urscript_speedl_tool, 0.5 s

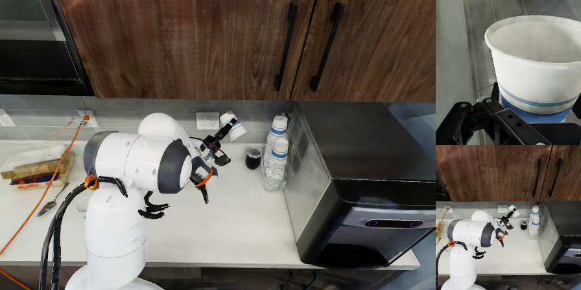R 73 627 821, 65 -35 67, -20 78 60, 74. Camera 1004, 1 68 73, 100 -2 0

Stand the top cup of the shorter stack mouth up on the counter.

speedl(in_tool([-0.095, 0.058, -0.086, -0.13, -0.13, -0.46]), a=5)
rq_move(46)
